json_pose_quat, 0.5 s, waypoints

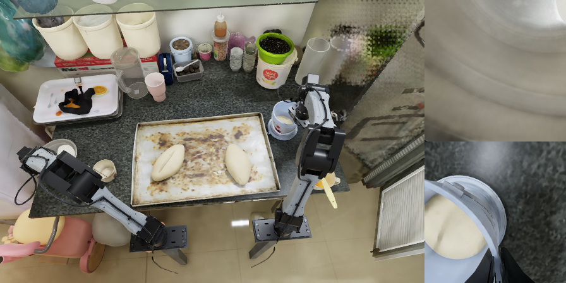R 393 -361 116, 18 -13 -98, -90 -41 -11, 6. L 245 607 14, 8 8 -99, 71 -71 0, 40. Camera -177 33 964, 51 -3 -86, -7 -100 -1
{"right": {"position": [0.393, -0.361, 0.116], "rotation": [0.008, 0.834, -0.541, 0.111], "gripper": 0.006}, "left": {"position": [0.245, 0.607, 0.014], "rotation": [0.022, -0.923, -0.382, -0.051], "gripper": 0.040}}

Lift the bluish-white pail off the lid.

{"right": {"position": [0.391, -0.357, 0.105], "rotation": [0.011, 0.837, -0.538, 0.102], "gripper": 0.000}, "left": {"position": [0.245, 0.602, 0.008], "rotation": [0.016, -0.924, -0.379, -0.039], "gripper": 0.023}}
